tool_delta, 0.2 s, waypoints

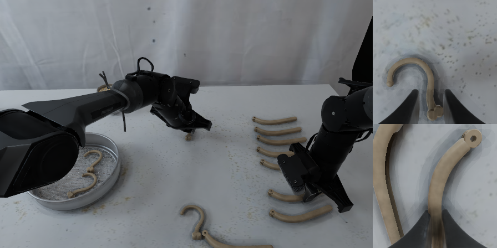R 259 472 324, 1 100 0, -25 0 97, 11. L 2 449 525, 30 85 44, 88 -6 -48, 21. Camera 485, 0 64 77, 100 1 0

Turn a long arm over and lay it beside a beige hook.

R511507462498504509489 L502497455494498484502
